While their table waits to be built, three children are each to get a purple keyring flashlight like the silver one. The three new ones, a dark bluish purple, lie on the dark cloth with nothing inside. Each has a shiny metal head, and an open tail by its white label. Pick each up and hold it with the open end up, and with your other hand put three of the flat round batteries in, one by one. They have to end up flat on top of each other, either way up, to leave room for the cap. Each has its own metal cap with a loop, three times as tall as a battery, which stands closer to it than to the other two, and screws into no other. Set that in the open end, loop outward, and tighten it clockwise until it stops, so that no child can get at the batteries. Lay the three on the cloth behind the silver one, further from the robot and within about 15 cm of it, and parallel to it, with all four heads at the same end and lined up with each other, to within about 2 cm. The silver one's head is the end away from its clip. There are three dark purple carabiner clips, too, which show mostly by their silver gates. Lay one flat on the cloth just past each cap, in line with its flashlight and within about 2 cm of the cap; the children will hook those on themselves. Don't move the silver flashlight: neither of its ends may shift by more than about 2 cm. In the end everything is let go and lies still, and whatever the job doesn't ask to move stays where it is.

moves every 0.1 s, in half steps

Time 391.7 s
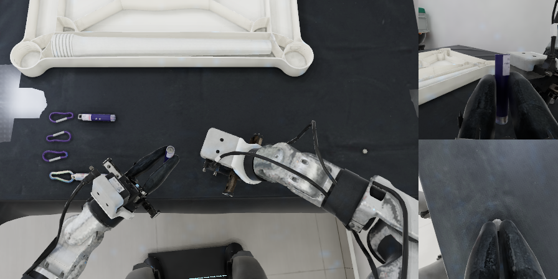C575 R507680289446582517531500595003e566624255 L490648287574487566567499426012e435642217

R500476500
R500466502
R498460504
R498470502
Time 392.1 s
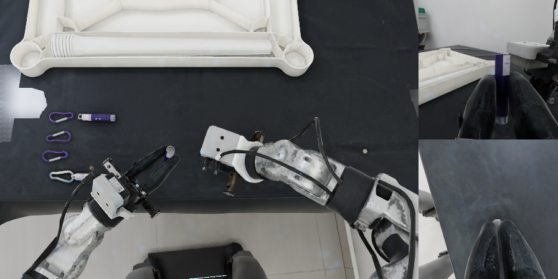C575 R507676289446582517530500595003e566622255 L490648287574487566567499426012e435642217

R500482502
R500490502
R500492504
R500492504
R499492506
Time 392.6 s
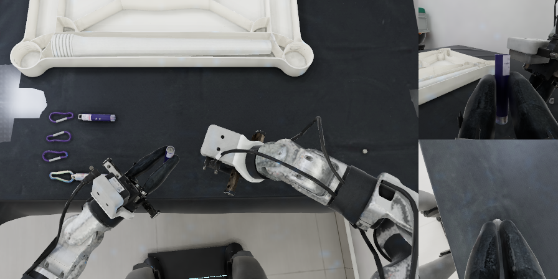C575 R507675288446582517530500595003e567621255 L490648287574487566567499426012e435642217

R500494504
R500496502
hold
hold
